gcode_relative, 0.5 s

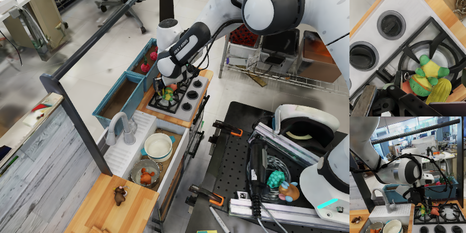R 621 -263 197, -1 0 -100, 65 76 0, 83. Camera 286 422 1017, 25 -55 -80, -91 -41 0

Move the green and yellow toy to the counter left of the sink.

G91 G1 X0.2 Y0.6 Z-15.4 A0.0 B0.0 C0.0 S82.7
